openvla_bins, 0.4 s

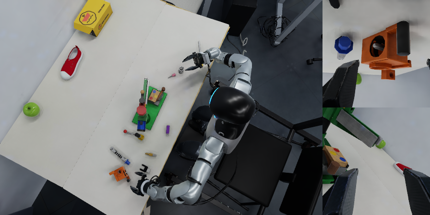R 124 -213 1097, -87 43 -24, -34 -88 -34, 40. L -130 350 1047, -67 -7 74, -30 93 -19, 62. Camera 1159, 0 -24 -97

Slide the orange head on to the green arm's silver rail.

128 128 128 128 128 128 132 128 129 128 129 128 129 199
